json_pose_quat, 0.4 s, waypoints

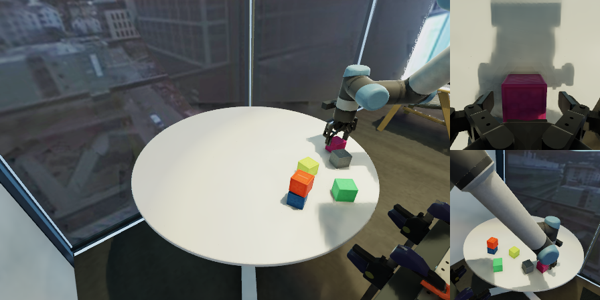R 584 -274 45, 1 0 -100, -22 -98 0, 85. Camera 194 535 569, 69 -44 -57, -57 -82 -5
{"arm": {"position": [0.584, -0.274, 0.045], "rotation": [0.000, -0.994, 0.110, -0.006], "gripper": 0.085}}

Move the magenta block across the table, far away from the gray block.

{"arm": {"position": [0.583, -0.273, 0.031], "rotation": [0.002, -0.994, 0.110, -0.003], "gripper": 0.025}}
